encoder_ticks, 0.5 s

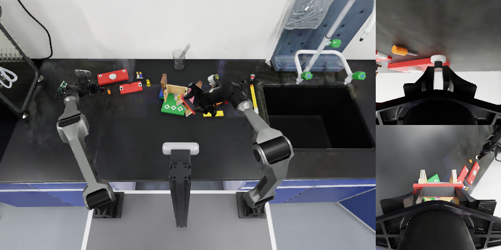R joints 21 97 -81 37 52 37, 368 -52 240, 30 59 -75, 44 62 66, 58. L joints 23 146 -115 -52 30 69, 619 466 49, 75 -11 -65, 14 99 -1, 12. Camera -199 -12 1038, 50 -2 -87, -1 -100 2
2281,3150,1132,2468,2635,2471,58,2314,3711,739,1452,2392,2837,12

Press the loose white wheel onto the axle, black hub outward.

2281,3150,1132,2468,2635,2471,17,2298,3694,758,1430,2405,2834,0
